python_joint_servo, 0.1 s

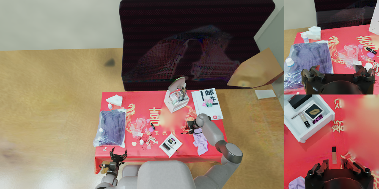R joints -13 42 -49 55 -1 5 -57, 467 -352 49, -3 21 -98, 99 11 -1, 31. L joints 113 -71 -27 -124 -12 14 -4, 306 212 199, 82 -12 -56, -16 -99 -2, 88. Camera 62 21 1518, 48 1 -88, -1 -100 -2
right.servo_j([-0.225, 0.741, -0.855, 0.962, -0.023, 0.093, -1.000])
right.gripper.move(0.031)
left.servo_j([1.964, -1.236, -0.476, -2.164, -0.206, 0.240, -0.071])
left.gripper.move(0.088)

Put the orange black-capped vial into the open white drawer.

right.gripper.move(0.032)
